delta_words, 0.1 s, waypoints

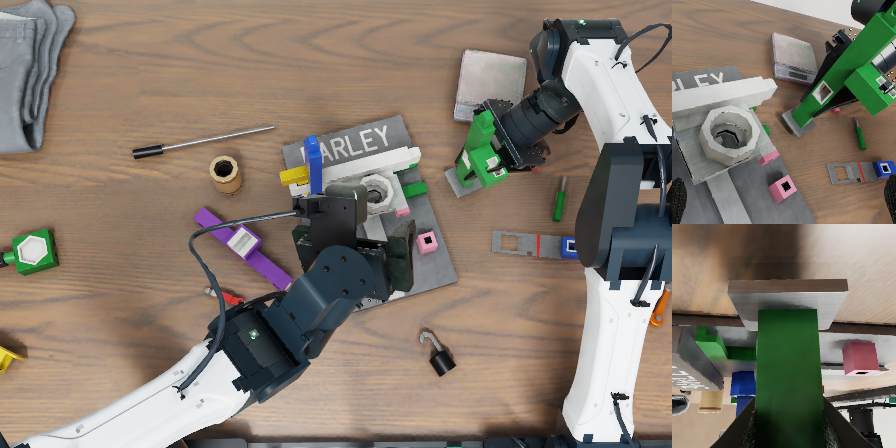R 186 848 378, -61 75 -26, 40 1 -91, 26. L 45 731 250, 44 46 77, 87 -41 -25, 90. Camera 925, 0 95 33, 100 0 0

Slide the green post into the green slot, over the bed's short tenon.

R left 13 down 9 away 24 tipnear 2 cw 6 tipleft 3 close 26 L right 1 tipaway 0 open 1
